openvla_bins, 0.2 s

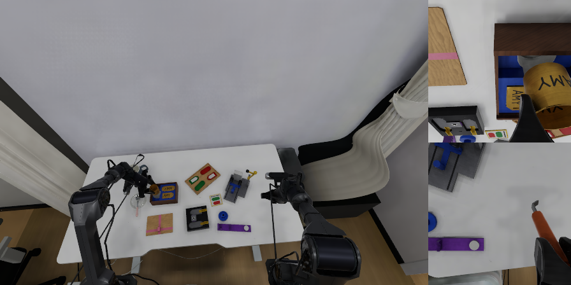R 263 241 852, 2 40 92, 100 0 -3, 12. L -324 241 1032, 39 54 75, -10 -78 62, 44. Camera 1058, -2 -62 -79

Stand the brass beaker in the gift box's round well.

128 128 128 128 128 128 0 129 130 132 129 131 128 0
